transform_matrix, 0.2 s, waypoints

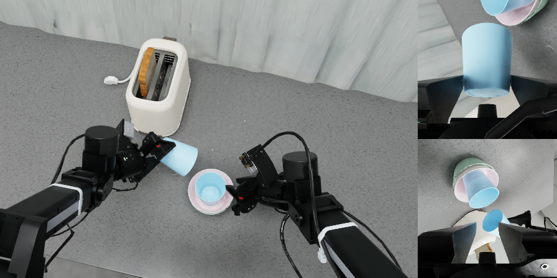R 329 -56 173, 31 70 -64, -64 66 41, 34. L 397 110 159, 54 -63 -56, -26 51 -82, 61. Camera 64 -4 991, 41 2 -91, 9 -100 2
right matrix: -0.705 -0.636 0.312 0.329 -0.282 0.656 0.700 -0.056 -0.650 0.406 -0.642 0.173; gripper: 0.034
left matrix: -0.801 -0.260 0.539 0.397 -0.587 0.514 -0.625 0.110 -0.114 -0.817 -0.565 0.159; gripper: 0.061

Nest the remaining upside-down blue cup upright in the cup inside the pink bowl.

right matrix: -0.580 -0.742 0.337 0.332 -0.102 0.476 0.873 -0.078 -0.808 0.472 -0.352 0.194; gripper: 0.037
left matrix: -0.803 -0.309 0.510 0.394 -0.582 0.225 -0.781 0.053 0.127 -0.924 -0.360 0.182; gripper: 0.020
